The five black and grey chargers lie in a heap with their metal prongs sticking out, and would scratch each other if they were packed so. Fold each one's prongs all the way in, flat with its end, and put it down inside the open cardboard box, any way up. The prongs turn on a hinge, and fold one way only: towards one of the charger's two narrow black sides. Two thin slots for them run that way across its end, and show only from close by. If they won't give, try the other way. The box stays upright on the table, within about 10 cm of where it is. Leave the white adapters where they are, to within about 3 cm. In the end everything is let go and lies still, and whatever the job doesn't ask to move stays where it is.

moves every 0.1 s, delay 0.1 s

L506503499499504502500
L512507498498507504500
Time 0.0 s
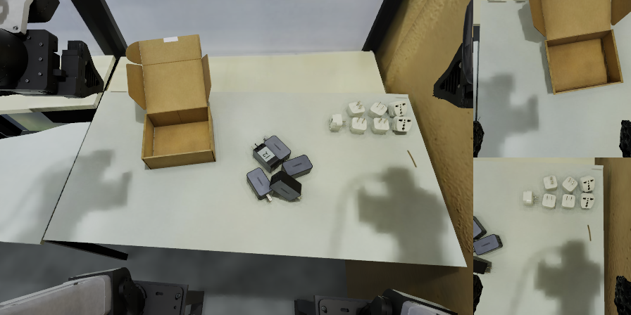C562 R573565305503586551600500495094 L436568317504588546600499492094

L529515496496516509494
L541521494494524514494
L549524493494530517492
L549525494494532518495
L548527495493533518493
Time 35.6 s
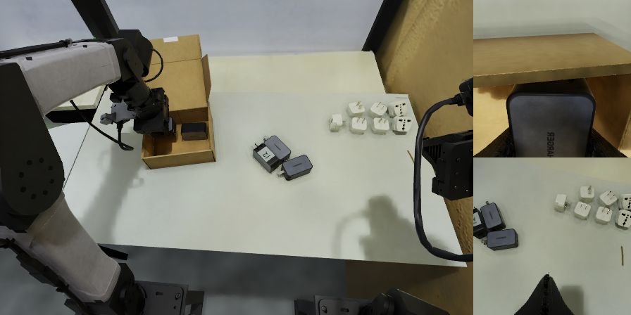C562 R564583296486572568598501519000 L449635341506599515493486599040

R504496497501504499500 L486526497499501509490
R503496498501503499500 L488522496499501509490
R503496498501503499500 L488515495498501509490
R503496498501503499500 L486512494498500509490
R503496498501503499500 L486507500500500508514
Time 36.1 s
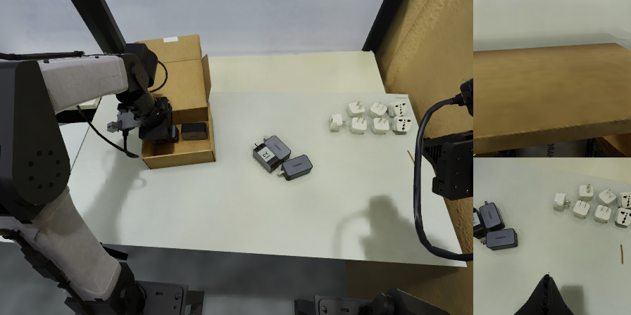C562 R564584296486572568598502518000 L449640341506599514493486599040

R503496498501503499500 L486502505502499508511
R503496498501503499500 L486502504501499508508
R503496498501503499500 L486502501500499508500
R503496498 L486503500499499509500
R502497498 L486503500499499509500
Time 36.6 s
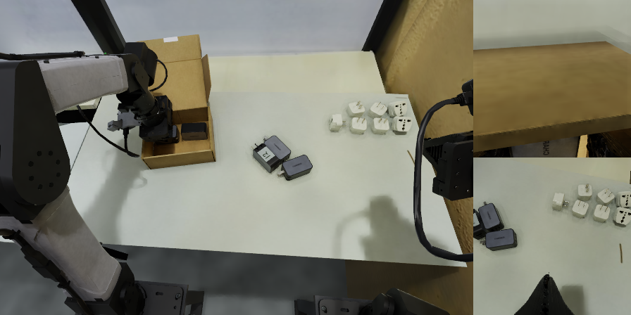C562 R564583296487571569599501517000 L449640342506598516493484598051

R502498499 L486483497501500508500
R502499499 L487462494503500508500
L489444492503500508500
L490428489503500508500
L493429481499508510500
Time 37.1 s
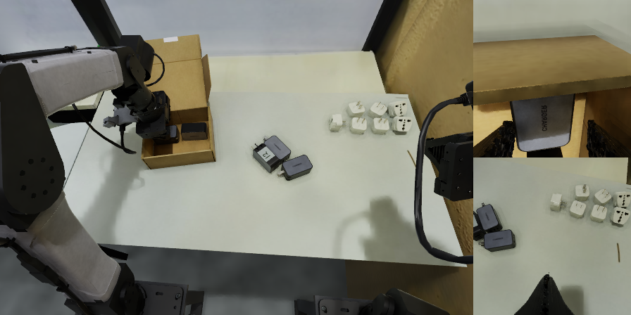C562 R565583296488571569599501516000 L449632342506598519493482598051

L496440470493516512500
L510460467492532516500
L523474470494545518500
L534493474495551518504
L536505480495551516500
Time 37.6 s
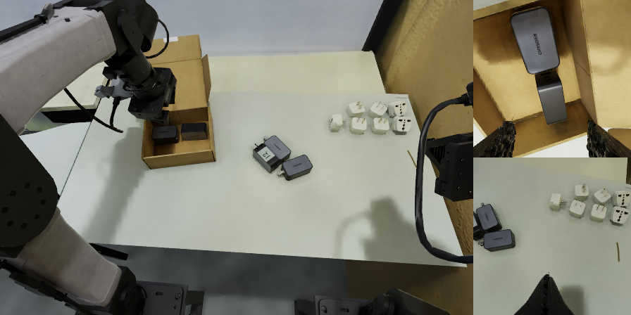C562 R565583296488571569599501515000 L461615337507599515529483594052

L535506484498549515500
L534507487499547514500
L536506489500547514500
L537504491502547513500
L537503490502549513500
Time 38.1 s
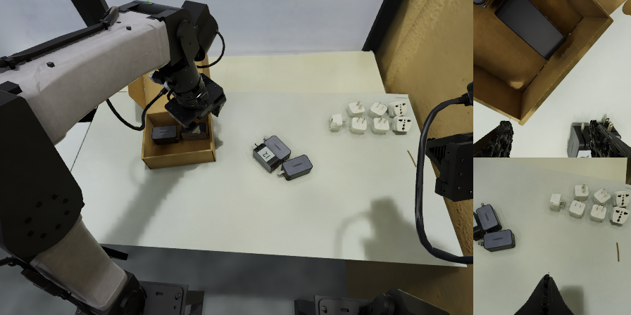C562 R565583296488571569599501515000 L483617332509599512578486561054

L536504488502552514500
L536504487501554514500
L536505486501555515500
L535505485502555514505
L535505485502556514505
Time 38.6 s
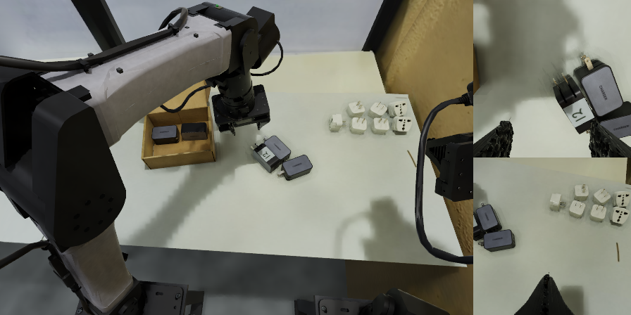C562 R565583296488571569599501515000 L502618328511599509599489508055

L534506485502556513500
L535506486502556513500
L535508485502556513500
L535508484502557512500
L533514484501556512500
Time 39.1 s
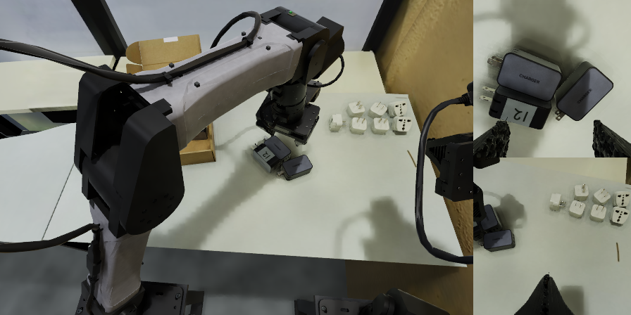C562 R565583296489571569599501515000 L526619322511599505578495438058

L531519485500555513500
L517524489499542513500
L503526491497530513500
L488519493497518513500
L486509497499511510500
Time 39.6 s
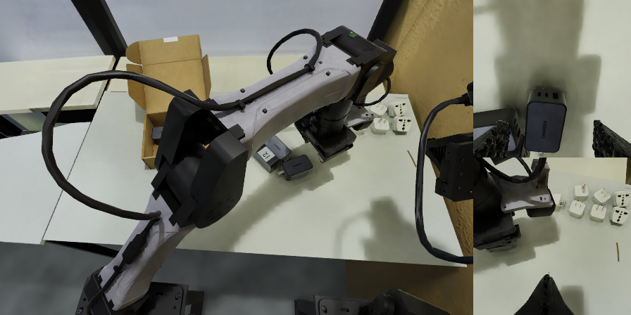C562 R565583296489571569599501515000 L539626318506600500542497409058

L487504499500507508500
L487503501500505507500
L487502501501504507500
L488503501501503507500
L488504501501503507500
